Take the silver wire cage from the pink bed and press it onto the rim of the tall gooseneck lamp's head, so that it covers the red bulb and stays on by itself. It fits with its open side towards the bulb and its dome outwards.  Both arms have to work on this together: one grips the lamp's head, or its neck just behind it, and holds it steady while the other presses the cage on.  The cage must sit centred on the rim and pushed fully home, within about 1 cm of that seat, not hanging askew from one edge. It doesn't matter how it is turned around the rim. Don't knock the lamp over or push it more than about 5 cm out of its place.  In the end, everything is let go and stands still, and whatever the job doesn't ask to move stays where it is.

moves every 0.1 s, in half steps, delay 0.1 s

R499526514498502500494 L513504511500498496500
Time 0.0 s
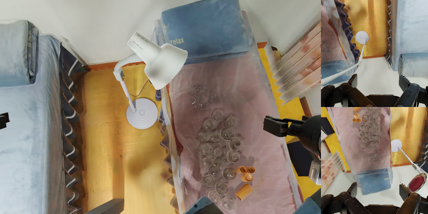C573 R578635282500589546400499501088 L394635284498589546400498499088

R498550528496506500494 L526508522501496492500
R496590550492508503494 L547514540503494486500
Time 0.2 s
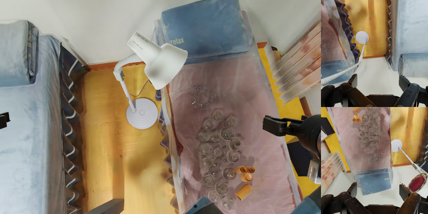C573 R577639285500589545400499502082 L396635285499589546400500497088

R495610563490512503500 L556520550503492482500
R494628571490512503500 L569524561502490478500
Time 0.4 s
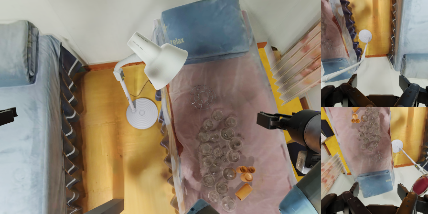C573 R577648290501591542400498506082 L400637290503588547400506495088

R494630571490514503500 L574526566502490476500
R496630571490512503500 L580526568502490476500
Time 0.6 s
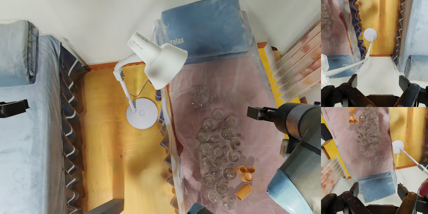C573 R577660296502592540401498510082 L407639295508588548401513492088

R496630573488512505500 L578528568502488476500
R494630573488512503500 L580528568502488476500
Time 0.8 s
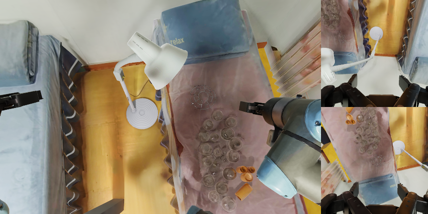C573 R576672303502593536401497514082 L414641302513586549403521489088

R494630573488514503500 L578528568504488476500
R494632573490514503500 L578526568504490476500
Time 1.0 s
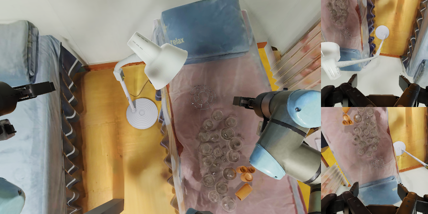C573 R576683310503595533402497518082 L421644308518585550405529485088

R496632573490514503500 L578526568502490476500
R494632571490512503500 L578526568502490476500
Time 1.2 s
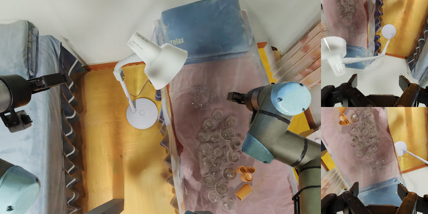C573 R575696316503595530403496523082 L428646314522583552408536483088

R494630573490512503500 L580526568502488476500
R494628573490512503500 L578524568504488476500
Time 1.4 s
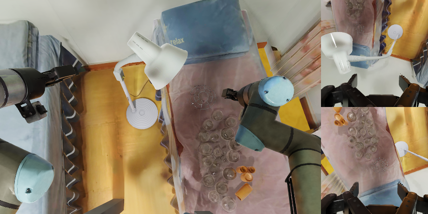C573 R575707323503596526404496527082 L435648321527580553412543480088

R494628575490514503500 L578528568502488476500
R494628575488514503500 L578524568504490476500
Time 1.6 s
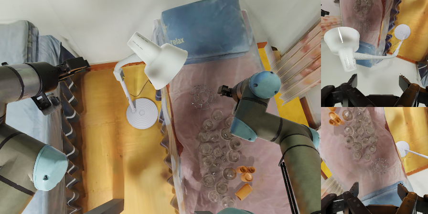C573 R574719329504597523405496531082 L442651327531578555416550477088

R496630575490514503500 L580522568502490476500
R496632573490512503500 L580522568504490476500
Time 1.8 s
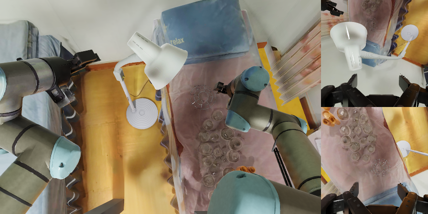C573 R574731336503598519406496535082 L449653333535574557421556475088

R496634569490512503500 L580524568502488476500
R493634567490512503500 L573524564504490478500
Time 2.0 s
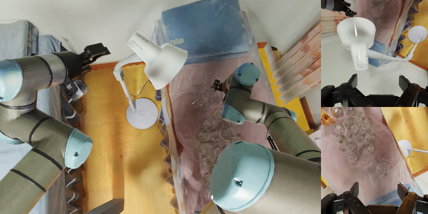C573 R573743343503599516408497539082 L456655339538571559427562472088

R493634565490512503500 L567520561502490478500
R495636563492510503500 L554516548503492482500
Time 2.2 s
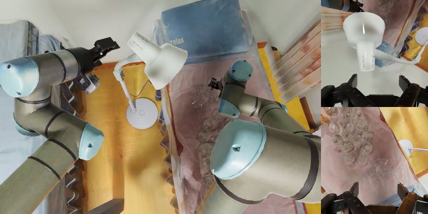C573 R572755348503599513410497543082 L463657345541568561432567471088

R497636562492510503500 L545512536501494486500
R497638558492510503500 L524506518502498494500
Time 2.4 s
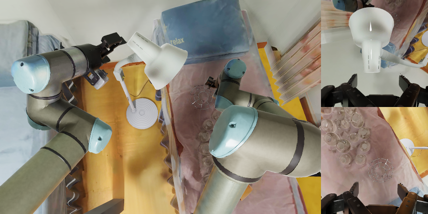C573 R572768354502599511411497545082 L467659348543565562436571470088

R495638557492510503500 L511502509
R494642551492510503500
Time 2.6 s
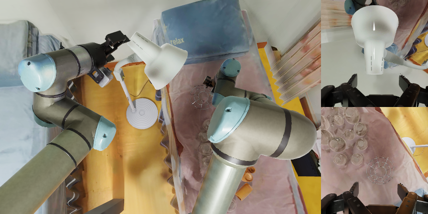C573 R572780359502600508412498548082 L468659349544565562437572470088

R494642551492510503500
R496644546492508503500
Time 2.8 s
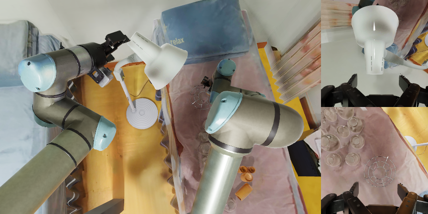C573 R571793364501600506414498551082 L468659349544565562437572470088

R496644545492508501500
R495642541494506500500
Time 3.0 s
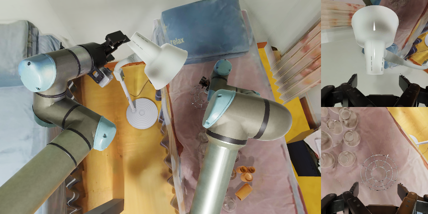C573 R571806368501600503415499553082 L468659349544565562437572470088

R497640538494508500500
R498618530496506502500
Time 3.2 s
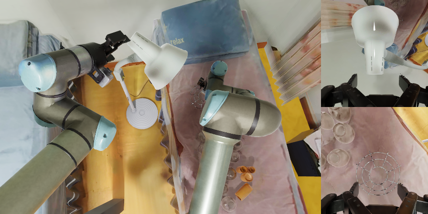C573 R571818372501600502416500555082 L468659349544565562437572470088

R498596522496504502500
R497550510
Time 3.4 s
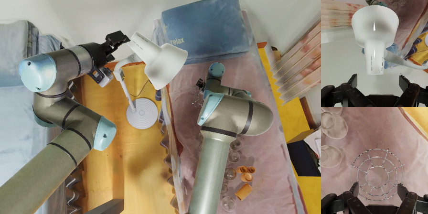C573 R571828374500600500418500557082 L468659349544565562437572470088

R498522504
hold
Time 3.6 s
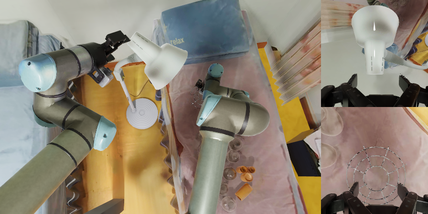C573 R571830375500600500417500556082 L468659349544565563437572470088

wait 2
R498520494 L509512515
R497540488 L521524532
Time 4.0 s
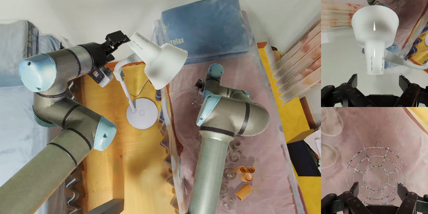C573 R571831375500600500417500556082 L468659350544565563437572470088

R497550490 L534542553
R500546494 L539550561
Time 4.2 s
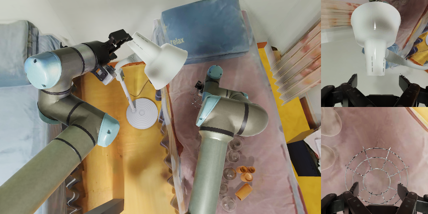C573 R570836373500600500417500556082 L471663354544565563437572470088

R500534498 L537552557
R500526498 L532546548
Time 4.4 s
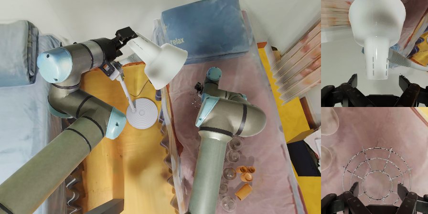C573 R570839373500600500417500556082 L475668360544565563437572470088

R500520500 L523534532
R500520500 L518526525
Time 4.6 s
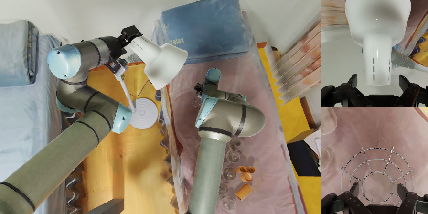C573 R570841373500600500417500556082 L477671364544565563437572470088

R500512500 L512520519
R500506500 L512518519
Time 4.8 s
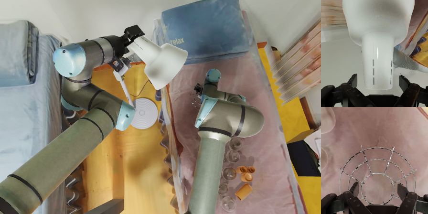C573 R570842373500600500417500556082 L479673365544565563437572470088

L507512511
L502504504
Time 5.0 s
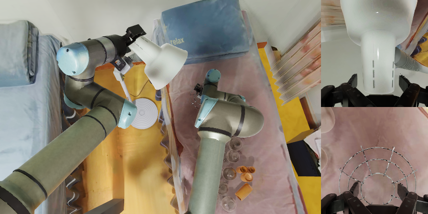C573 R570842373500600500417500556082 L479674367544565563437572470088

hold
hold
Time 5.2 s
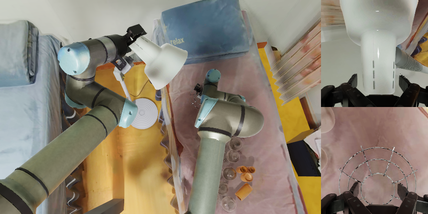C573 R570842373500600500417500556082 L480674367544565563437572470088

R500500500500498500474 L500500498500498500460
R500500500500498500474 L500500498500498500460
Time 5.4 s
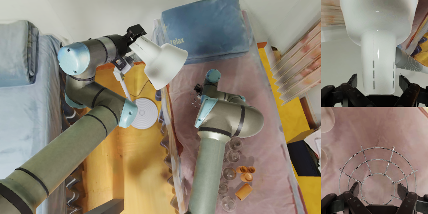C573 R570842373500600500417500556082 L480674367543565563437572470086

R500500500500500500474 L500500498500500500460
R500500500500500500486 L498500500500500498474
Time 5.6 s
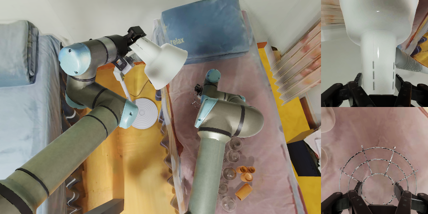C573 R570842373500600500417500556069 L480675367543565563437571469064

R500500500500500500487 L500498500500500498481
R500500500500500500487 L500498500500500500481
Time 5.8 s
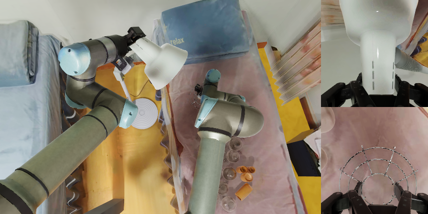C573 R570842373500600500417500556069 L480675367543565563437572469064

L500498500500500500481
hold
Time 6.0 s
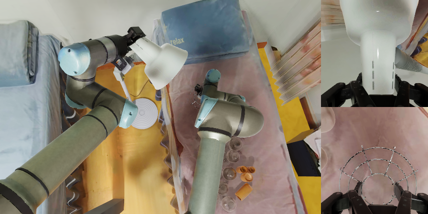C573 R570842373500600500417500556069 L480675367543565563437572469064

hold
hold
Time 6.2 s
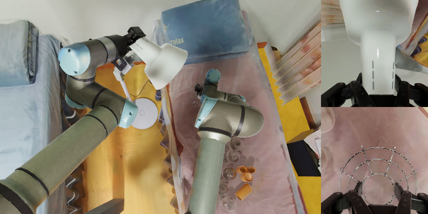C573 R570842373500600500417500556069 L480675367543565563437572469064

hold
R500470500
R500440500
R500390500500500504490
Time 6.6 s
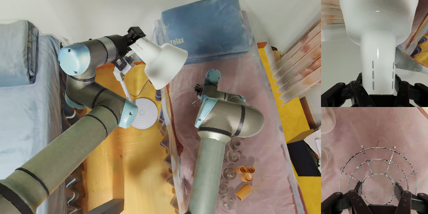C573 R570838373500600500417500556069 L480675367543565563437572469064

R500366502503500508490
R496346494503502518490
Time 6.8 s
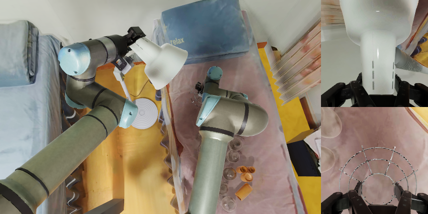C573 R570827373497600500417498556069 L480675367543565563437572469064

R493346491506504526490
R489344483509506537490
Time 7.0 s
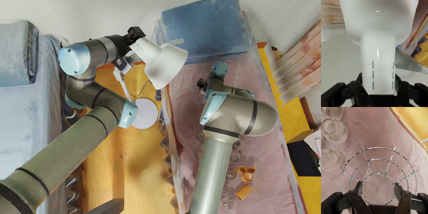C573 R569813372490599501418491557069 L480675367543565563437572469064

R486346479512506543490
R484356473516508549490
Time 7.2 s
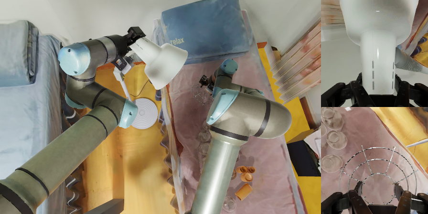C573 R568800370477597505422478558069 L480675367543565563437572469064

R482366471518508553490
R480382472524510554490
